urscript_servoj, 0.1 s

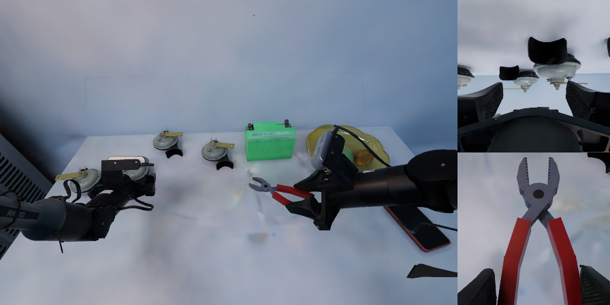R joints 12 73 -36 62 38 -92, 254 -108 159, 34 63 -70, 87 -49 -2, 47. L joints -1 98 -25 -1 -39 0, 385 289 78, 85 -1 -52, 2 100 2, 85. Camera 12 24 548, 70 1 -72, -2 -100 -4
servoj([0.2096, 1.2671, -0.6301, 1.0828, 0.6631, -1.5999]) # right
rq_move(136) # right
servoj([-0.0230, 1.7053, -0.4422, -0.0247, -0.6752, 0.0044]) # left
rq_move(39) # left

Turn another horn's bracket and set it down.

rq_move(142) # right
servoj([0.0747, 1.6959, -0.3809, 0.1321, -0.6943, -0.0765]) # left
